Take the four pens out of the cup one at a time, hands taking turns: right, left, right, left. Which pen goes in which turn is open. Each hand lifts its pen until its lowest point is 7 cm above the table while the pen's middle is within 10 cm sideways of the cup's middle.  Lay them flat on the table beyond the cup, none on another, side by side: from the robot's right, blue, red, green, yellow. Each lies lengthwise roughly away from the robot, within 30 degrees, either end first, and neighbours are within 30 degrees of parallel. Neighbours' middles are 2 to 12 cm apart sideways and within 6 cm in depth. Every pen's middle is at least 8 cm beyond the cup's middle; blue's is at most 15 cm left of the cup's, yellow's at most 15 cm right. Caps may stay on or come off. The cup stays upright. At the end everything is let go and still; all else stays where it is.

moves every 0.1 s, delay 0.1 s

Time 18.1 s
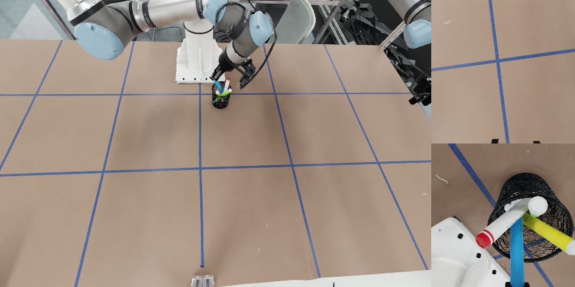C565 R507645401460587528453506412015 L687616349505600492400506508041

R488479503
R488478503
R488478503
R489478502500502500490
R489478502
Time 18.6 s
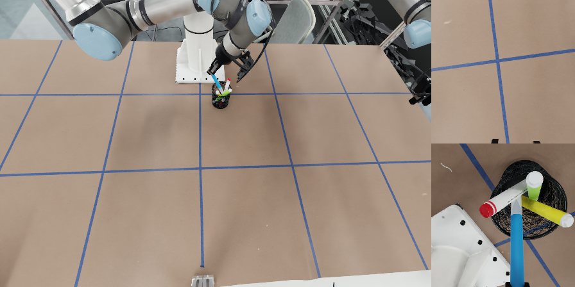C565 R504639402460587528453506412015 L687616349505600492400506508041

R491478502500510500490
R492477502500518500490
R494477502500524500490
R495476501500528500490
R497476501500530500490
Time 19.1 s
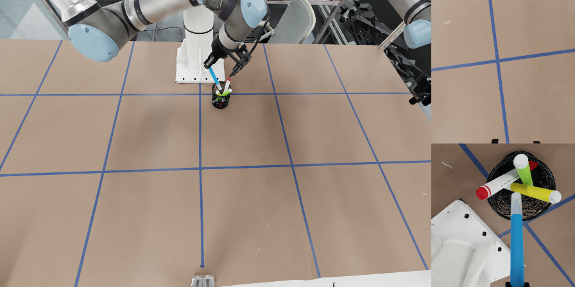C565 R502632403464587533443507418015 L687616349505600492400506508041

R498476500500531501490
R499475500500532501490
R501475499500532500490
R501475499500532500490
R501475499500532500490
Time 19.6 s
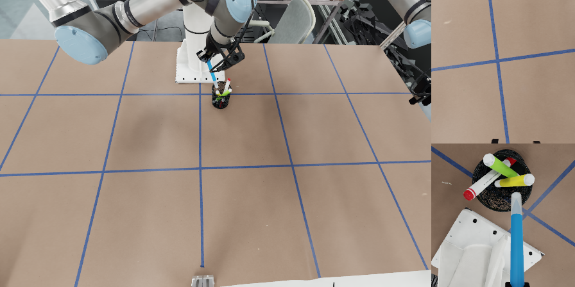C565 R501625404476587543420506441015 L687616349505600492400506508041

R501475499500531500490
R501475499500531500490
R500481499500524500490
R500487499500516500490
R500493499500509500490
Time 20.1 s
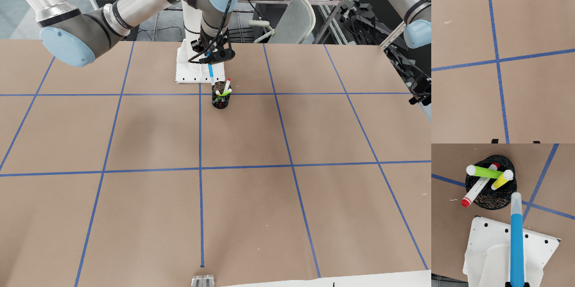C565 R502618404490587548405506469015 L687616349505600492400506508041

R500496499500505500490
R500498498
hold
hold
hold
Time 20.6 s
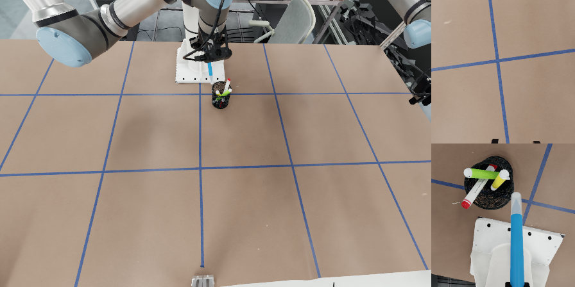C565 R502617404493587549404506474015 L687616349505600492400506508041

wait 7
R500504498499500500490
R500515489495500501490
R501531474490500501490
R502550457483500502490
R503568440477501502490
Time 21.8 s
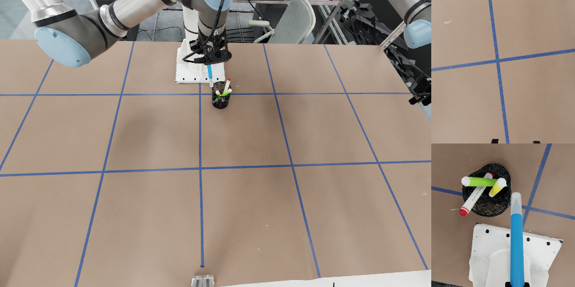C565 R502619401493589545403505475015 L687616349505600492400506508041

R503582424470502501490
R503591410465503500490
R502572427472503500490
R501573421469504499490
R500573415467506497490
